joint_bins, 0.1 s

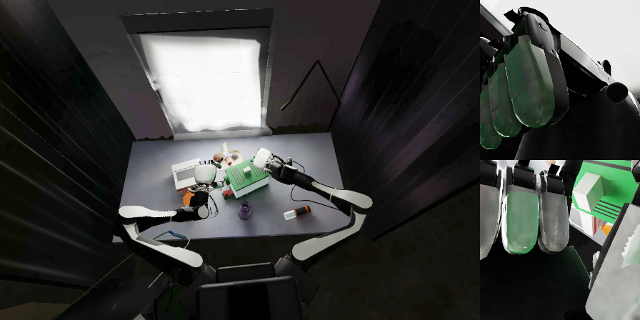R joints -13 -52 52 -45 -17 -48, 466 -159 165, -16 16 -97, -77 -63 2, 41, tips 47 105 71, 48 39 74, 23 73 8, 36 71 -7, 49 71 -22. L joints 36 -57 35 129 72 -85, 439 77 201, 37 -76 -54, 88 11 45, 54, tips 25 -113 78, 26 -32 82, 18 -73 13, 35 -70 1, 50 -70 -13. Camera -133 8 1280, 51 -2 -86, -9 -100 -2

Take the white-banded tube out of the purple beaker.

127 130 121 112 128 138 137 128 128 128 128 128 128 128 128 128 128 128 128 128 128 128 129 126 130 135 130 126 161 128 128 128 128 128 128 128 128 128 128 128 128 128 128 128
